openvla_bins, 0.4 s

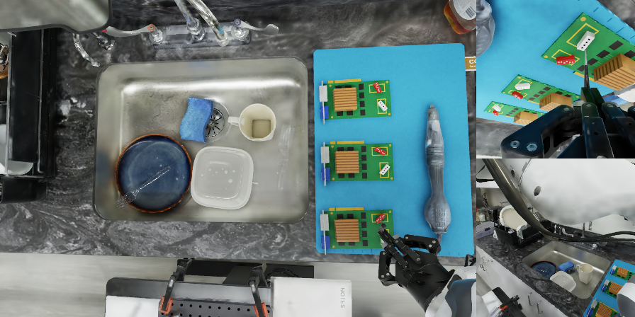R 297 157 745, -26 -47 85, -81 58 7, 4. Camera 865, -13 -8 -99

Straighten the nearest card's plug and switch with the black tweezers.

126 129 125 128 128 128 0
